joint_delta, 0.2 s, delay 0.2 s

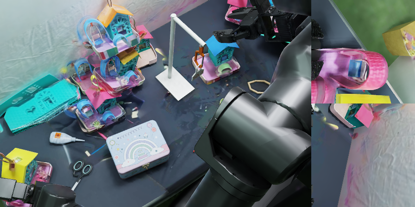R joints 32 -7 -4 -140 -6 47 6, 384 -228 180, 82 12 -56, 14 -99 -2, 82. L joints 0 42 9 -74 72 44 32, 379 588 22, 34 30 -89, 65 -76 -1, 2. Camera -22 469 1084, 33 -33 -89, -70 -71 0

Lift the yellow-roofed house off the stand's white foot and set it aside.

L497498497504499498493498
